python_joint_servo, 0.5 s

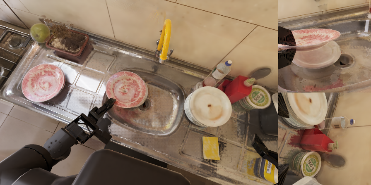R joints 6 -11 -46 -130 26 50 88, 380 -447 197, 76 30 -58, 39 -92 2, 95. L joints 49 34 -6 -130 -78 9 -14, 315 211 35, 82 -23 -52, -47 25 -85, 6. Camera 168 12 822, 29 11 -95, 34 -94 0
right.servo_j([0.111, -0.192, -0.797, -2.273, 0.456, 0.872, 1.529])
right.gripper.move(0.095)
left.servo_j([0.854, 0.596, -0.105, -2.274, -1.362, 0.160, -0.240])
left.gripper.move(0.006)

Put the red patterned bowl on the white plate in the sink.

left.servo_j([0.717, 0.561, -0.200, -2.138, -1.428, 0.137, -0.197])
left.gripper.move(0.021)
